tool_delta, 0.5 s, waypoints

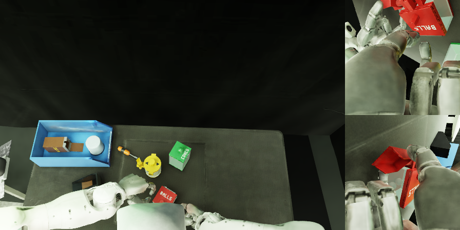R 19 1272 187, -78 60 -18, -39 -69 -61, 46, tips -57 -67 198, -54 -122 197, -28 -80 96, -7 -84 89, 10 -90 78. L -75 1194 261, 46 88 -14, 33 -2 94, 7, tips -39 86 189, -38 100 189, -26 77 97, -6 78 93, 13 85 83. Camera 1311, 1 88 47, 100 -1 0

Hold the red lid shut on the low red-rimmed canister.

R478500420502502488503t500500500i500500500r500500500 L597489364477507494501r500500500
